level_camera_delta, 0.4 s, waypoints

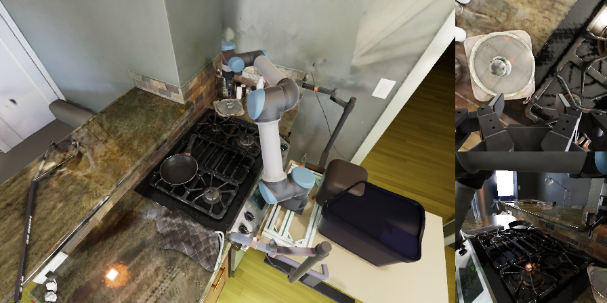R 5 852 1242, 0 100 0, 11 0 -99, 68. Camera 1072, 0 76 65, 100 0 0

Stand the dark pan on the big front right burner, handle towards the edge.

R437528417474542505499
